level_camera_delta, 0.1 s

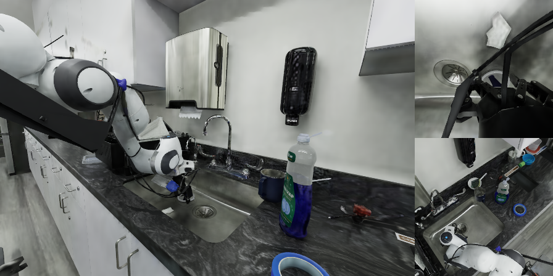R -111 452 794, 16 97 21, -77 -1 63, 81. Camera 471, 1 16 99, 100 -3 0

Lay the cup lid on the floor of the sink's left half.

R510508507500501498459
